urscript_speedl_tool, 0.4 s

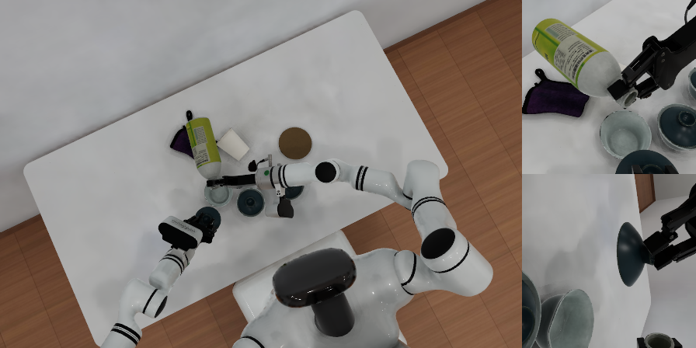R -130 1259 153, -90 44 -4, -43 -90 -6, 26. L -153 1260 54, 26 80 54, 90 0 -44, 26. Camera 1402, 0 99 14, 100 0 0

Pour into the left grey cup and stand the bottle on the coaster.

speedl(in_tool([0.001, -0.037, 0.017, 0.05, -0.13, -0.29]), a=5) # right
rq_move(195) # right
speedl(in_tool([0.000, 0.000, 0.000, 0.00, 0.00, 0.00]), a=5) # left
rq_move(194) # left
